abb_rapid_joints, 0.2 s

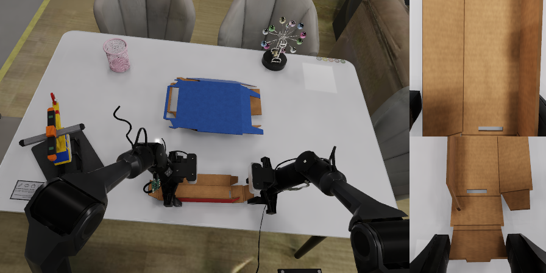R joints 6 100 -54 39 47 -108, 287 -152 44, 0 48 -88, 100 3 1, 46. L joints -29 115 -68 -25 45 78, 299 64 15, 0 -34 -94, -100 0 0, 90. Camera 6 47 814, 51 -6 -86, 3 -100 9
T_ROB_R: MoveAbsJ [5.6,100.3,-53.7,38.7,46.6,-107.7], vmax, fine, tool0;
T_ROB_R: g_MoveTo 46.1;
T_ROB_L: MoveAbsJ [-28.6,115.0,-67.7,-25.5,45.0,78.0], vmax, fine, tool0;
T_ROB_L: g_MoveTo 89.6;

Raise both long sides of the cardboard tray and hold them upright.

T_ROB_R: MoveAbsJ [5.7,100.6,-53.8,38.6,45.5,-106.3], vmax, fine, tool0;
T_ROB_R: g_MoveTo 0.7;
T_ROB_L: MoveAbsJ [-30.2,111.0,-64.0,-28.3,44.5,77.3], vmax, fine, tool0;
T_ROB_L: g_MoveTo 89.8;
